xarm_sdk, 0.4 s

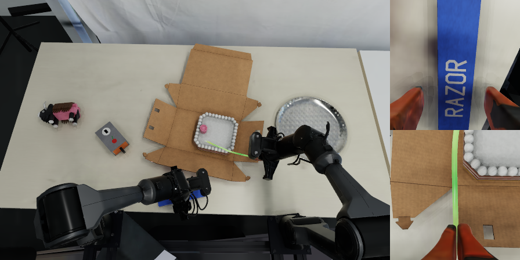R 216 -192 99, 5 39 -92, 98 -17 -2, 4. L 98 51 34, 0 1 -100, -97 -24 0, 59. Camera -5 -2 885, 37 1 -93, 2 -100 0
right.set_servo_cartesian([215.8, -191.8, 98.7, -178.5, -23.0, 79.5])
right.set_gripper_position(35)
left.set_servo_cartesian([97.9, 51.0, 34.0, -180.0, 0.4, -75.9])
left.set_gripper_position(503)

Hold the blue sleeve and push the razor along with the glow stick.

right.set_servo_cartesian([215.8, -191.8, 98.7, -178.5, -22.9, 79.3])
right.set_gripper_position(0)
left.set_servo_cartesian([96.6, 52.9, 8.9, -179.8, 0.7, -76.5])
left.set_gripper_position(165)
